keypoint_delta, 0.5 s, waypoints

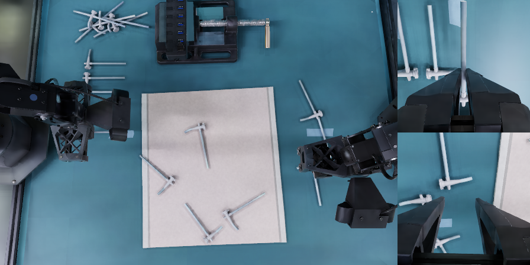R 221 687 85, -13 99 -4, -99 -13 -1, 29. L -258 716 166, -1 100 0, 0 0 -100, 2. Camera 784, -3 97 22, 100 3 0

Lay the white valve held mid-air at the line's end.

R500510487533496517525508502 L497547500495501503495501494
